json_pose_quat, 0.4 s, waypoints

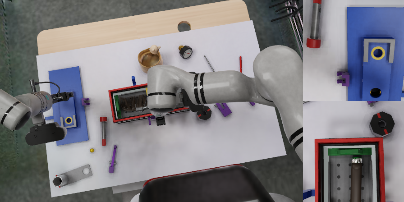R 271 -7 112, 1 0 -100, -100 -1 -1, 12. L 377 294 100, 28 -4 -96, -1 100 -4, 62. Camera 155 35 984, 18 -3 -98, -17 -98 0
{"right": {"position": [0.271, -0.007, 0.112], "rotation": [0.003, -0.710, 0.704, -0.005], "gripper": 0.012}, "left": {"position": [0.377, 0.294, 0.100], "rotation": [0.141, -0.007, 0.990, -0.020], "gripper": 0.062}}

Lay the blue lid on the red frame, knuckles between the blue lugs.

{"right": {"position": [0.271, -0.006, 0.122], "gripper": 0.011}, "left": {"position": [0.387, 0.300, 0.092], "rotation": [0.147, -0.002, 0.989, 0.000]}}
